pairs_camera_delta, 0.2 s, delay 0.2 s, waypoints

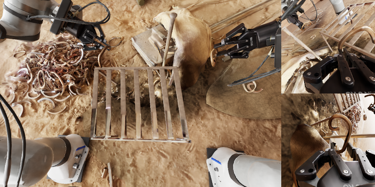R 314 -177 513, -76 13 63, -56 -62 -55, 36. L -139 -195 533, 85 52 14, -53 82 21, 8. Camera 702, -4 -32 -95

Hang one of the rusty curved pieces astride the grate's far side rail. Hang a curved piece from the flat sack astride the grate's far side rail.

R: position x=-63 y=+2 z=-12 rotation rx=+3.8 ry=-7.0 rz=-2.3 grip=-36 | L: position x=+12 y=+12 z=+3 rotation rx=-8.3 ry=-2.0 rz=-8.9 grip=-8
